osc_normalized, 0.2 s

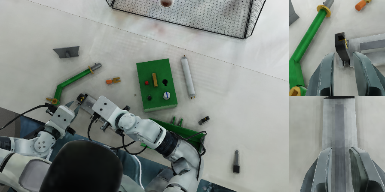R 218 105 41, 17 68 -71, 97 -26 -2, 20. L 206 200 55, 89 -10 -45, -25 -92 -29, 18. Camera 83 -81 889, 26 10 -96, 33 -95 -1

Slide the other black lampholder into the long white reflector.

[0.048, -0.326, 0.057, 0.086, 0.096, -0.179, 0.52, -0.005, -0.037, 0.028, -0.050, -0.003, -0.388, 0.57]
